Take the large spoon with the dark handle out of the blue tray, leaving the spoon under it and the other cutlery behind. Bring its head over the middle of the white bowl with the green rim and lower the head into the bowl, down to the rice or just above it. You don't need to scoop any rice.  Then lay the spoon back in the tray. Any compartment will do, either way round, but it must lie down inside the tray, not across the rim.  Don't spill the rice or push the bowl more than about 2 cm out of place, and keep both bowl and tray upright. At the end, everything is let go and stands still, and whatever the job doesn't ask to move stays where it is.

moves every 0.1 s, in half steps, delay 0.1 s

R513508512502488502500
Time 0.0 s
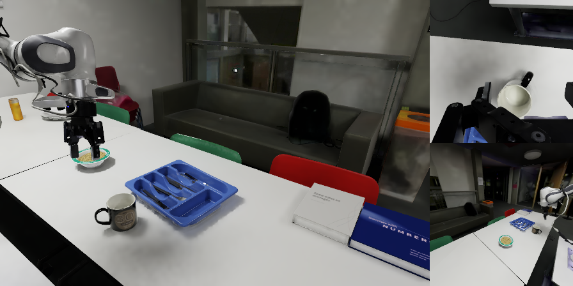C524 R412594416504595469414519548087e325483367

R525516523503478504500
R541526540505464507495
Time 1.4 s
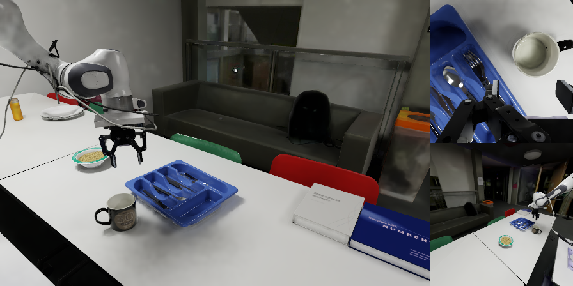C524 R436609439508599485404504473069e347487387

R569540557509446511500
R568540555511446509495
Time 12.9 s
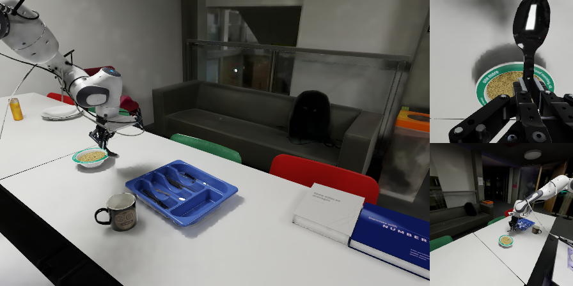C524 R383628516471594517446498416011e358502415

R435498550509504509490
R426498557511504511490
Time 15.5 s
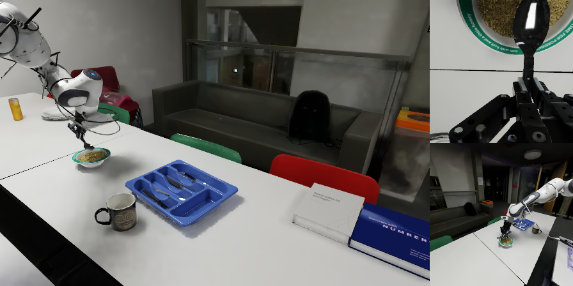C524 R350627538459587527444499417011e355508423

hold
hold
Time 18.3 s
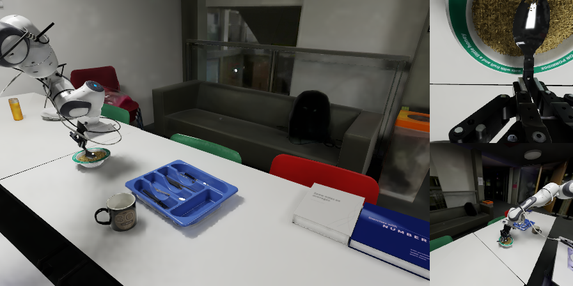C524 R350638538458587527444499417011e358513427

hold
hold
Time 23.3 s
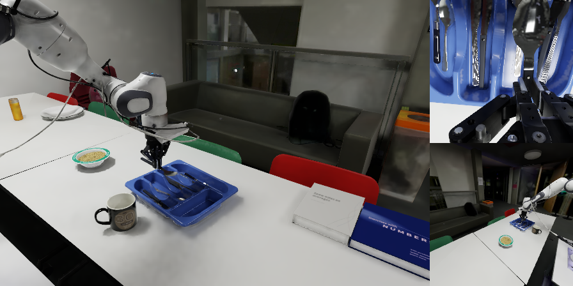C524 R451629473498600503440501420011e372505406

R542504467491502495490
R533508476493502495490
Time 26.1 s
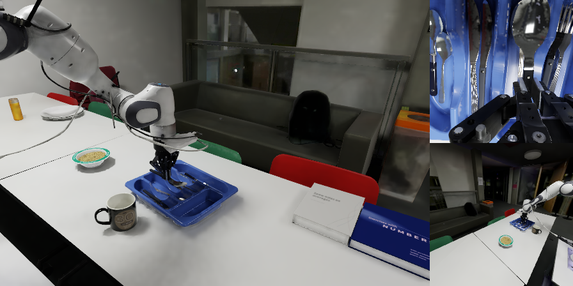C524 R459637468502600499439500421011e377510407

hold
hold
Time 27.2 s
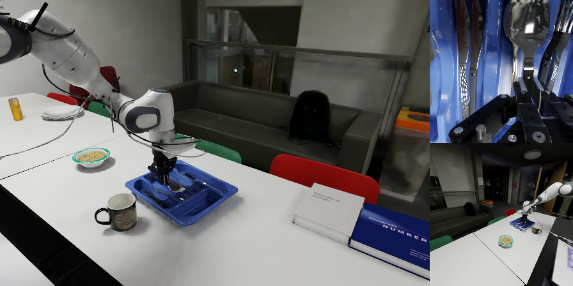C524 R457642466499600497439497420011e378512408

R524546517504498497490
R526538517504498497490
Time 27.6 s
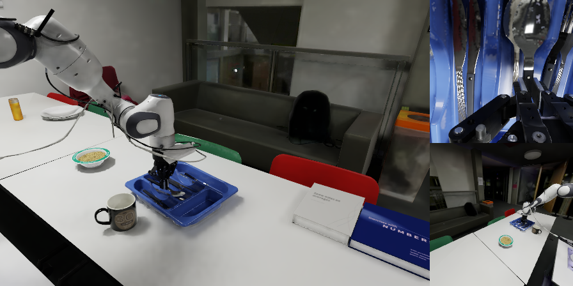C524 R457646466499600497440497420011e380513409

R522536515504498497490
R520538515504498497490
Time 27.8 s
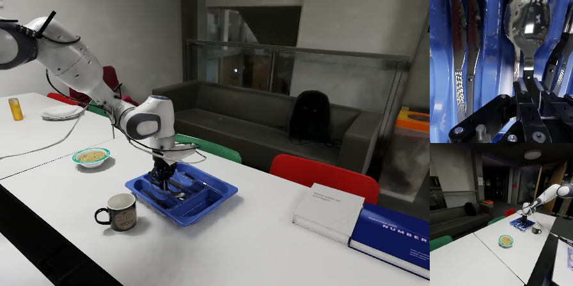C524 R457648466499600497440497420011e380514409

R520538515504498497490
R520536515504498497490
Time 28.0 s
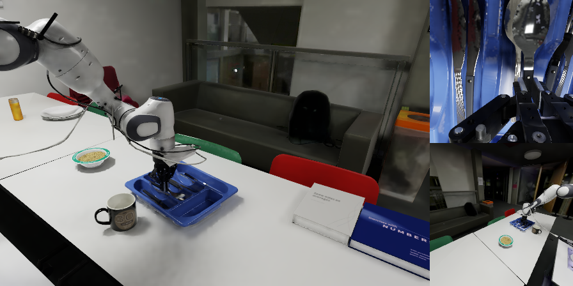C524 R457649466499600497440497420011e380515410

R520532515
R520526515
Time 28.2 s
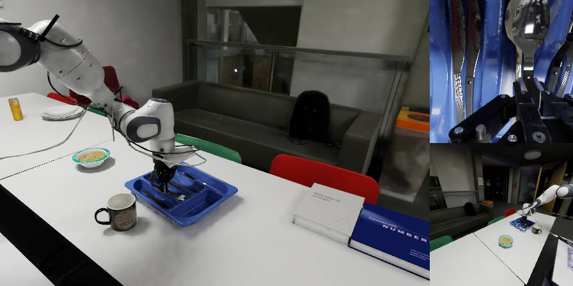C524 R457650466500600497440497420011e381515410

R520524515504498497516
R520522515504498497516
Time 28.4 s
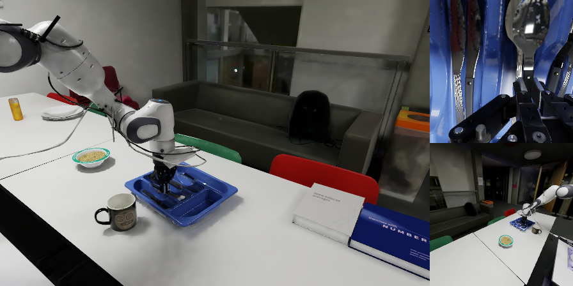C524 R457650466500600497440497420011e381516410

R519520512504498497516
R515514510502500498508
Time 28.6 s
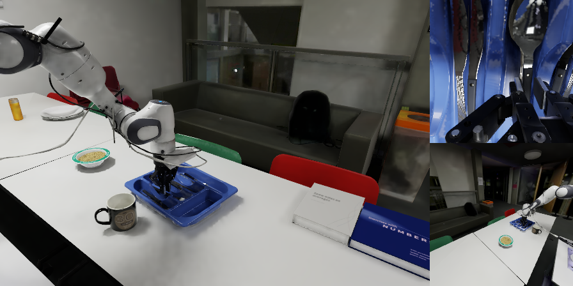C524 R458652467501600498440499420024e382517411

R509506505
R506500503
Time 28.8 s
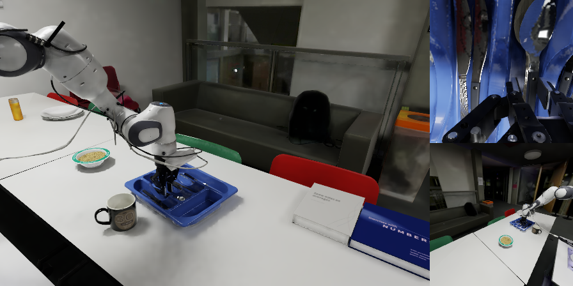C524 R459653467501600498440499420027e382518411

hold
R498496498
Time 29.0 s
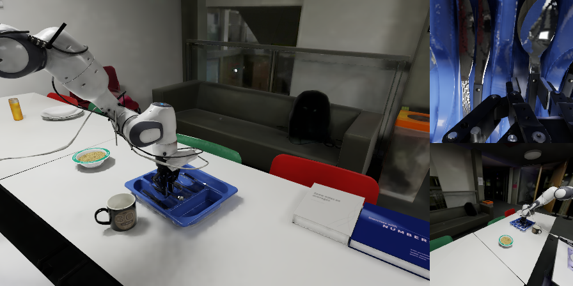C524 R460653468501600498440500420027e383519411

R496496498
R494498497
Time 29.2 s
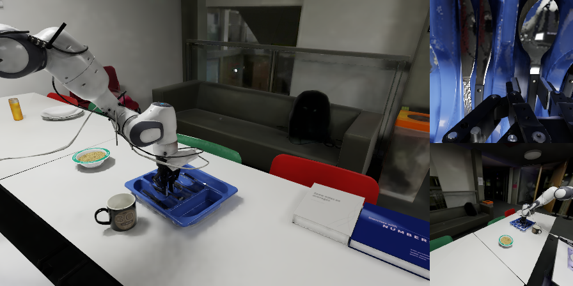C524 R460653468502600499440500420027e383519411

R494498499
R494498499
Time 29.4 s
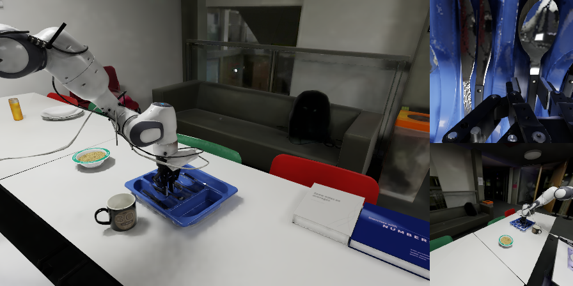C524 R460653468501600499440500420027e383519411

R494498499
R494498499
R494498497
R494498497
R494498497
R495498495
R497498496
R497498496
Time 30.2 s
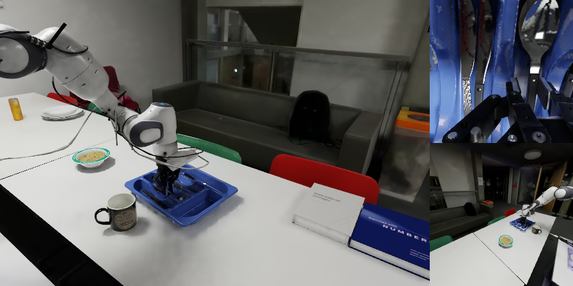C524 R460653468501600499440500420027e383519411

R496496498
R496496498
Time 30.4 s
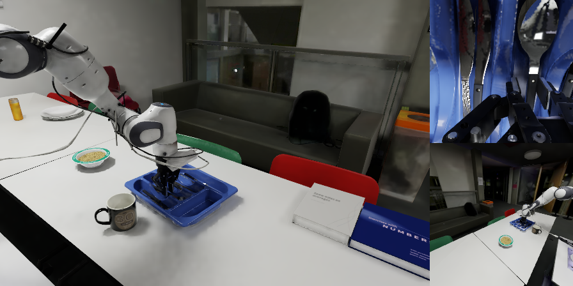C524 R460653468501600499440500420027e383519411

R498496500
R498496500
R498496500
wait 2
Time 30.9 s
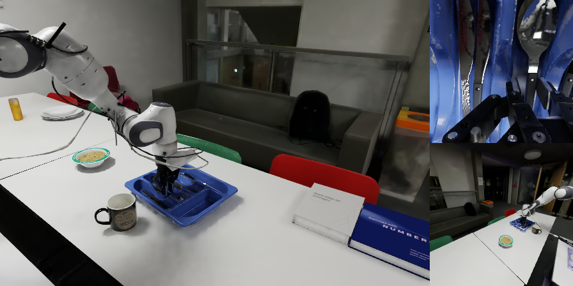C524 R460653468501600499440500420027e383518411

R500484500
R500472500
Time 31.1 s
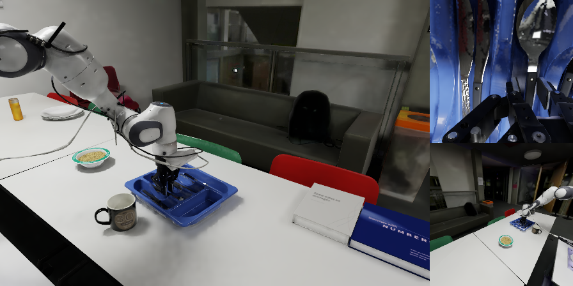C524 R460653468501600499440500420027e383518411

R500450500
R498432498
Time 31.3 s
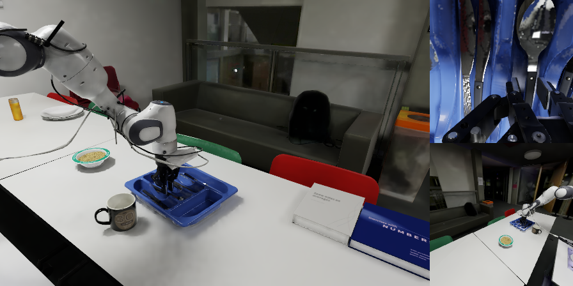C524 R460651468501600499440500420027e382517410

R498418498500500500522
R496412498500500502522
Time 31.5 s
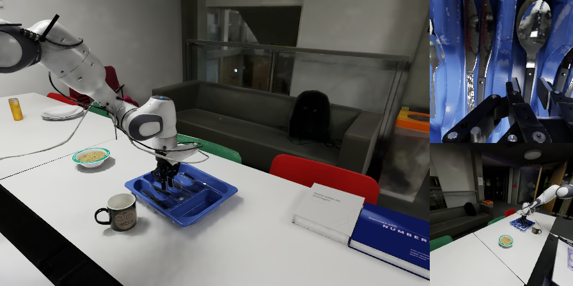C524 R460646468501600499440500420029e381515409

R497402496500500502540
R497394496500500502540
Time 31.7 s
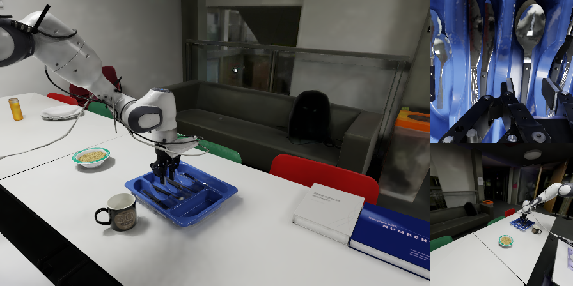C524 R460639468501600499440500420045e379512408

R496424498500500500538
R496456499502500500528
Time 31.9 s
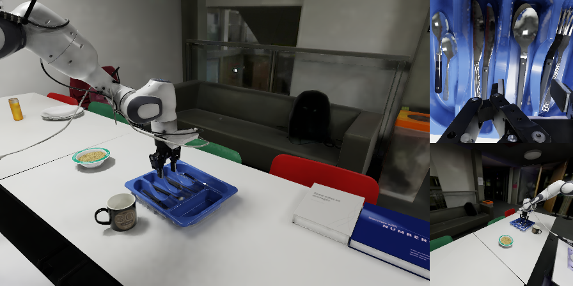C524 R460631468501600498440499420064e376508406

R494488499502500500519
R496506499500500502509
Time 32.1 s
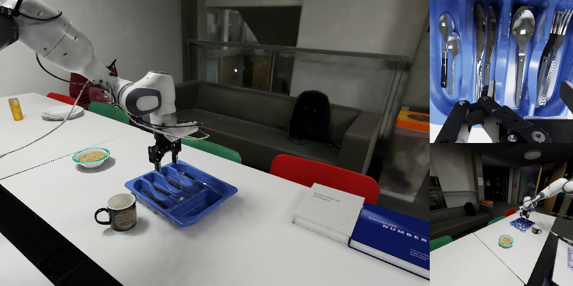C524 R460627468502600499440500420078e375506405

R498510500
R502508502
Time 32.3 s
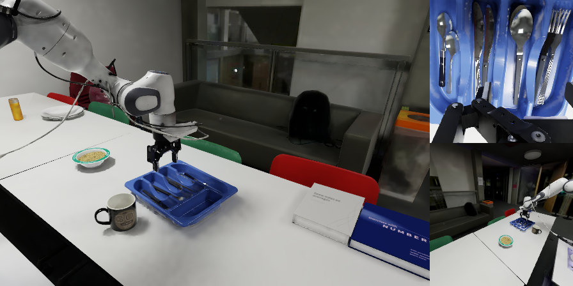C524 R459627467501600498440500420087e374506405

R503506504
R503504504
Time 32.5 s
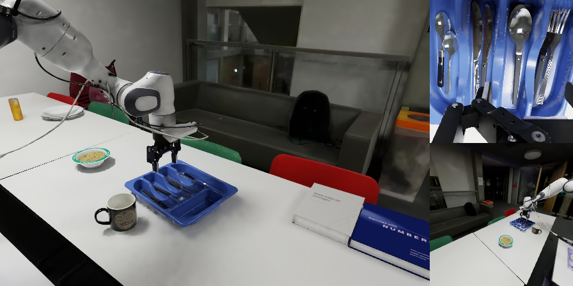C524 R459627467501600498440499420087e374506405

R503504504
R505504505
R503504504
R505504505
R505502507
R505502507
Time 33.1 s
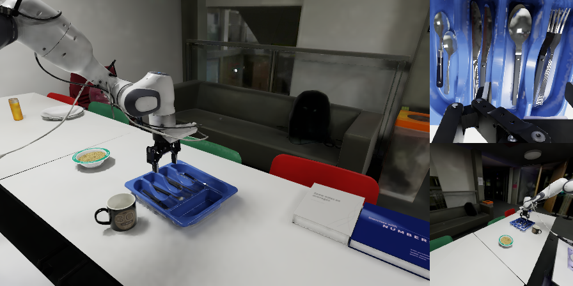C524 R459628467501600498440499420087e374506405

R505500505
R501500504
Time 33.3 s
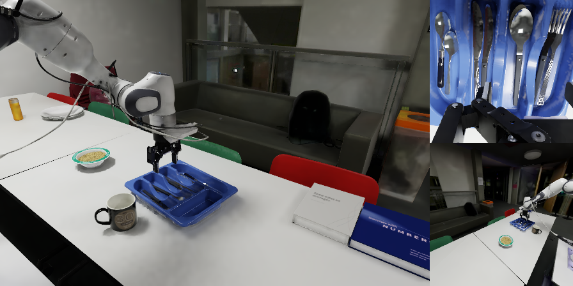C524 R460628467501600498440499420087e375506405

hold
hold
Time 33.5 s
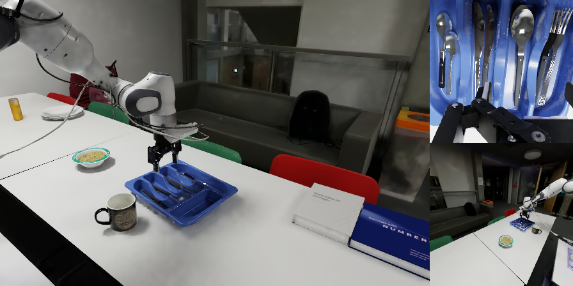C524 R460628467501600498440499420087e375507405

hold
hold
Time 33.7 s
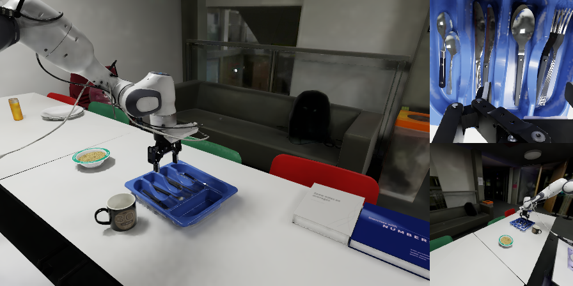C524 R460628468501600499440500420087e375507405

hold
hold
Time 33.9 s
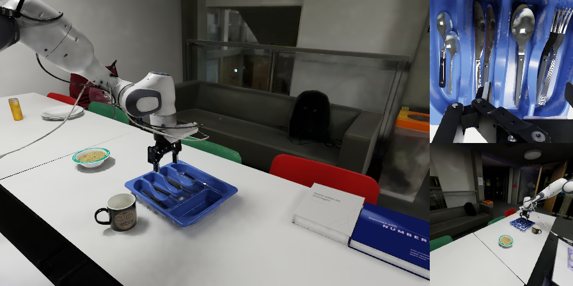C524 R460628468501600499440500420087e375507405

hold
hold
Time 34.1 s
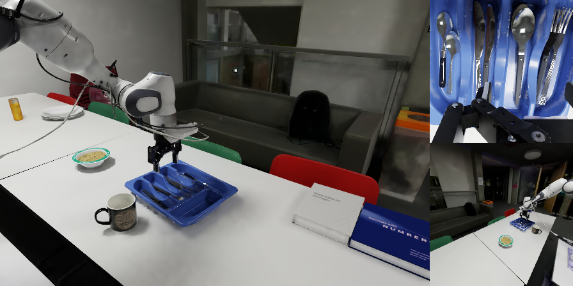C524 R460628468501600499440500420087e375507405

hold
hold
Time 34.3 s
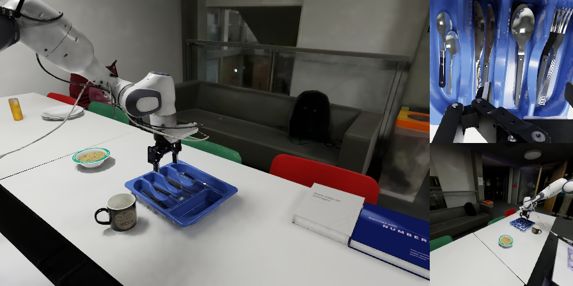C524 R460628468501600499440499420087e375507405

hold
hold
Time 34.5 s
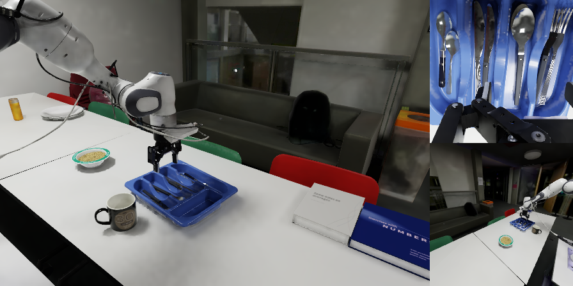C524 R460628468501600499440499420087e375507405

hold
hold
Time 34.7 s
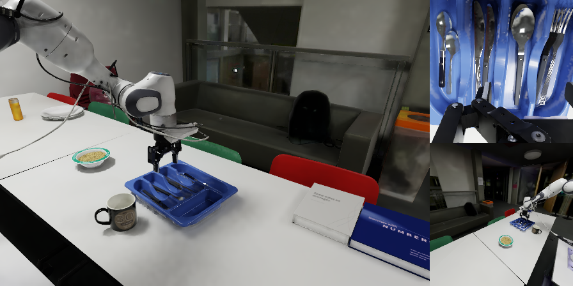C524 R460628468501600499440499420087e375507405

done
